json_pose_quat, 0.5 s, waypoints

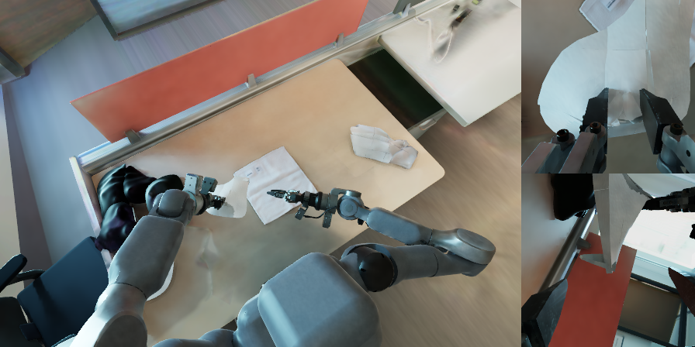R 367 -141 240, 70 71 -10, -25 38 89, 88. L 435 30 251, 19 -42 -89, -73 -67 16, 26. Camera 114 52 1155, 34 -20 -92, -51 -86 0
{"right": {"position": [0.367, -0.141, 0.240], "rotation": [0.387, 0.119, 0.734, 0.545], "gripper": 0.088}, "left": {"position": [0.435, 0.030, 0.251], "rotation": [0.161, 0.896, -0.376, 0.174], "gripper": 0.026}}

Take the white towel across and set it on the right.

{"right": {"position": [0.371, -0.130, 0.240], "rotation": [0.383, 0.107, 0.734, 0.551]}, "left": {"position": [0.461, -0.007, 0.257], "rotation": [0.169, 0.903, -0.351, 0.184], "gripper": 0.000}}
